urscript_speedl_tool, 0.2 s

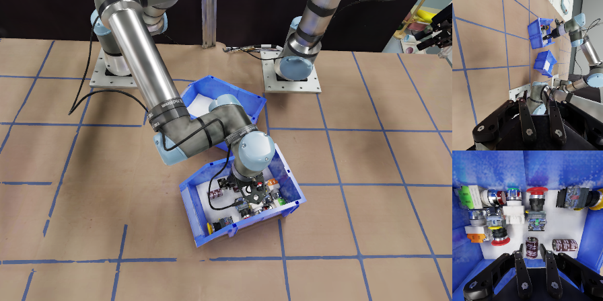R 78 753 297, -4 99 12, -94 0 -35, 42. L 577 426 613, -71 71 -1, -71 -71 -1, 40. Camera 807, 5 87 49, 100 -6 0

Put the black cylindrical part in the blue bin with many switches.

speedl(in_tool([-0.004, -0.002, -0.033, 0.00, 0.00, 0.00]), a=5) # right
rq_move(135) # right
speedl(in_tool([0.000, 0.000, 0.000, 0.00, 0.00, 0.00]), a=5) # left
rq_move(140) # left
